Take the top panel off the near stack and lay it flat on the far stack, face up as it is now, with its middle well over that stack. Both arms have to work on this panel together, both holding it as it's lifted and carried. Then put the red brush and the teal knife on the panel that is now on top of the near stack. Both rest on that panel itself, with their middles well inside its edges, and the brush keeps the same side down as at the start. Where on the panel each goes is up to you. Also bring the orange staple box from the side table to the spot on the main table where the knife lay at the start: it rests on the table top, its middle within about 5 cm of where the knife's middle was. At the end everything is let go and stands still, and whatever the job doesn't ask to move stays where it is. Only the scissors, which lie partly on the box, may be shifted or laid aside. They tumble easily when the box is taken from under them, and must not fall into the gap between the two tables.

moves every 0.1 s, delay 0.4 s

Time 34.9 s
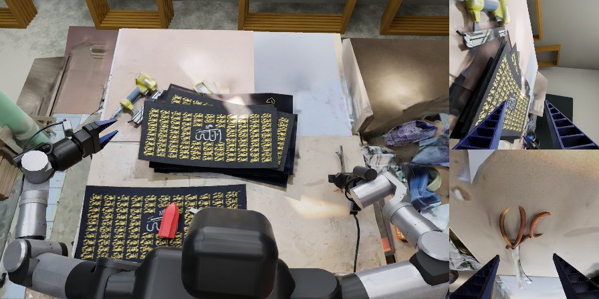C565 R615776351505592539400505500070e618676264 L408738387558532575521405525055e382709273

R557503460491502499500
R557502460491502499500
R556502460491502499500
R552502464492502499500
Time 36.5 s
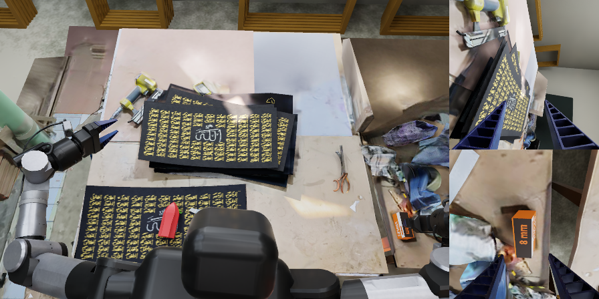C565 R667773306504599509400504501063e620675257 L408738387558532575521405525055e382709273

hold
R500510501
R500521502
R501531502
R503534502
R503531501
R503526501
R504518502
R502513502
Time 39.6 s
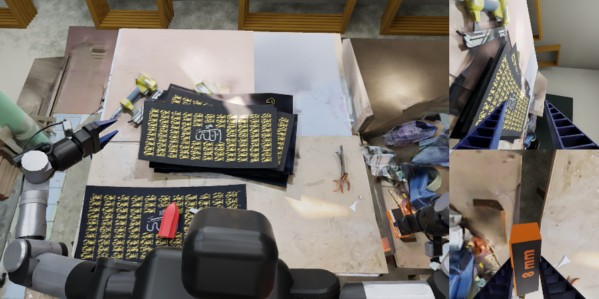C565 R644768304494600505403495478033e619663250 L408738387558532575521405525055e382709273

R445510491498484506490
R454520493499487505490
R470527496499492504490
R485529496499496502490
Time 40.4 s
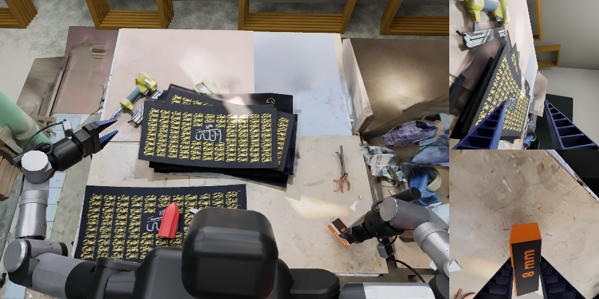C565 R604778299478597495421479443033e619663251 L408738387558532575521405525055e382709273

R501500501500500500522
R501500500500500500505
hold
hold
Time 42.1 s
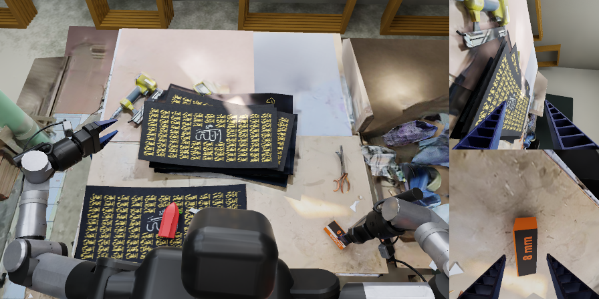C565 R607772299478597494420479443058e619661249 L408738387558532575521405525055e382709273

R501493501
R500497501
hold
hold
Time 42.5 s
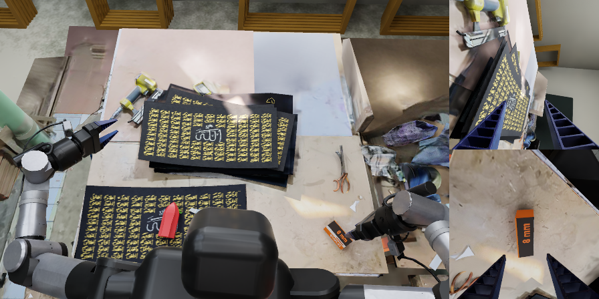C565 R609763299478597494421479443058e617657247 L408738387558532575521405525055e382709273

hold
hold
hold
hold
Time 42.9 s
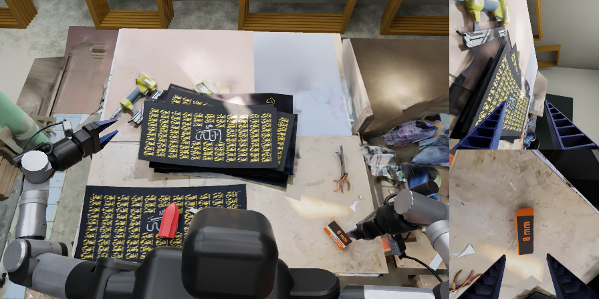C565 R609763299478597495421479443058e617656247 L408738387558532575521405525055e382709273

hold
hold
hold
hold
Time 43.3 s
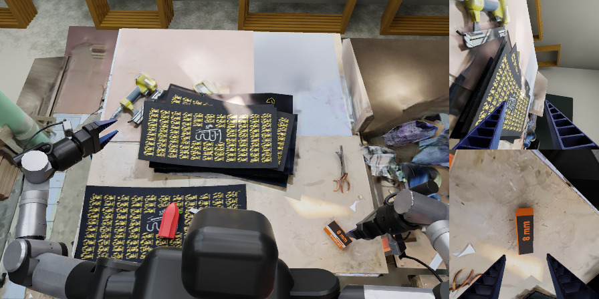C565 R609763299478597495421479443058e617656247 L408738387558532575521405525055e382709273

hold
hold
hold
hold
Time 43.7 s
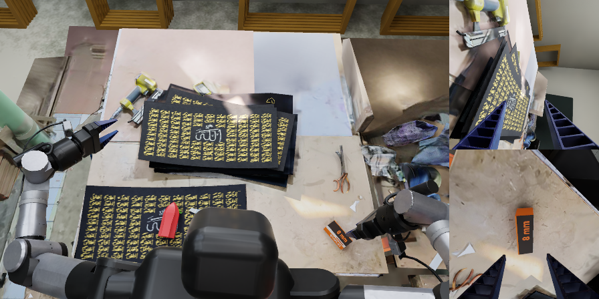C565 R609763299478597495421479443058e617656247 L408738387558532575521405525055e382709273

done
